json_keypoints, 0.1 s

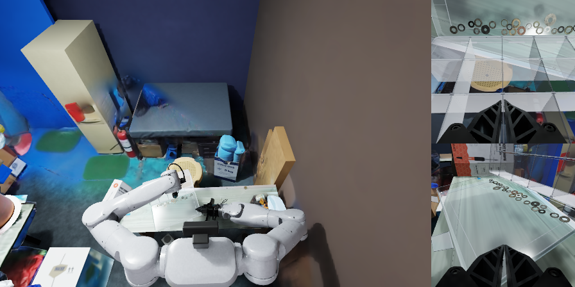R 330 45 51, 24 89 -38, 96 -27 0, 0. L 433 179 184, 44 12 -89, -31 95 -2, 2. Camera -129 -26 1220, 64 -4 -77, -3 -100 2
{"right": {"points": [300.4, -61.7, 96.2, 320.1, 48.0, 50.6, 339.3, 42.7, 50.5]}, "left": {"points": [380.7, 164.7, 291.4, 429.6, 189.4, 184.1, 436.4, 168.2, 184.6]}}

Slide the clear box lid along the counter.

{"right": {"points": [317.6, -89.6, 101.6, 340.4, 17.8, 52.1, 359.5, 11.8, 52.0]}, "left": {"points": [428.3, 167.8, 303.6, 455.5, 194.5, 189.3, 465.0, 176.9, 189.2]}}
